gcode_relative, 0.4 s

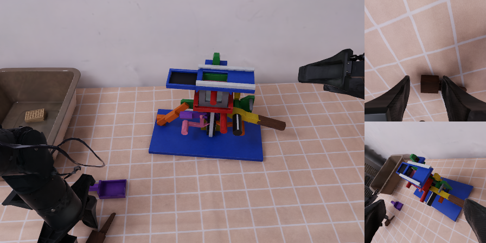R 392 -197 232, 51 73 -45, 45 -67 -58, 100. L 231 203 27, -7 -17 -98, 96 -29 -2, 42. Camera 14 18 543, 68 2 -73, -1 -100 -3

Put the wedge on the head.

T1 G91 G1 X0.0 Y0.0 Z0.0 A0.0 B0.0 C0.0 S100.2
T2 G91 G1 X-0.8 Y-0.4 Z-1.2 A0.0 B0.0 C0.0 S42.0
